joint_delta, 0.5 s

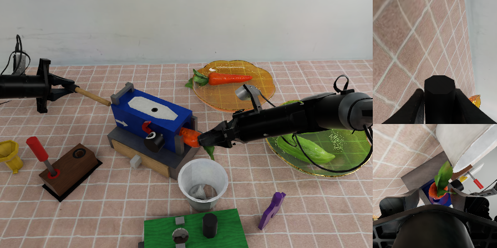R joints 12 121 -73 84 55 -86, 407 -22 86, 15 87 -47, -69 44 57, 57. L joints 23 154 -138 -65 62 -5, 628 364 70, 64 -59 -49, 42 -26 87, 19. Camera 13 19 529, 70 1 -71, -1 -100 -3

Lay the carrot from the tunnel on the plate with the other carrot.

R521518489519485495501 L500500500500500499481
